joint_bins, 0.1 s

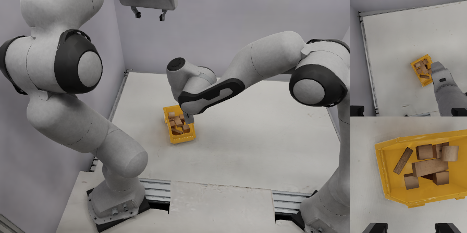R joints 7 29 4 -104 -19 128 14, 349 158 170, 15 -18 -97, 97 22 11, 42. L joints 23 -24 20 -112 7 90 40, 426 313 556, 0 -3 -100, -17 -98 3, 78. Camera -434 123 993, 67 8 -74, 11 -99 0

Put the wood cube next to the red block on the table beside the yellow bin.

128 130 128 129 127 129 126 139 128 128 129 128 128 128 128 254
